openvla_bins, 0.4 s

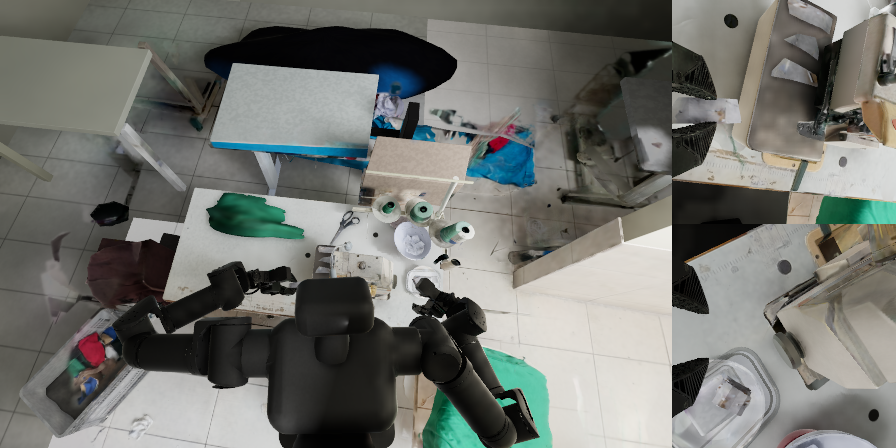R 321 297 1289, -26 12 96, 63 -73 26, 42. L -162 240 1296, 53 23 82, 13 93 -34, 22. Camera 1451, -1 -34 -94

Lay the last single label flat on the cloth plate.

128 128 128 128 128 128 116 163 122 126 128 138 148 31
